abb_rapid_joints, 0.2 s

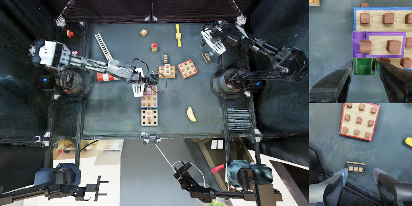R joints -46 -24 42 2 69 98, 155 -304 131, 2 5 -100, 81 58 4, 47. L joints -6 9 18 2 47 -10, -41 49 85, 0 -27 -96, -100 -3 1, 30. Camera -310 -5 1035, 19 -1 -98, -1 -100 1
T_ROB_R: MoveAbsJ [-46.0,-24.5,42.2,1.8,68.9,98.3], vmax, fine, tool0;
T_ROB_R: g_MoveTo 46.8;
T_ROB_L: MoveAbsJ [-6.0,8.9,18.5,2.0,47.0,-10.4], vmax, fine, tool0;
T_ROB_L: g_MoveTo 30.3;

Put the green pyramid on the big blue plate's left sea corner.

T_ROB_R: MoveAbsJ [-46.2,-21.9,42.5,1.7,68.9,98.0], vmax, fine, tool0;
T_ROB_R: g_MoveTo 48.2;
T_ROB_L: MoveAbsJ [-6.0,9.8,18.7,1.9,46.3,-10.4], vmax, fine, tool0;
T_ROB_L: g_MoveTo 42.2;
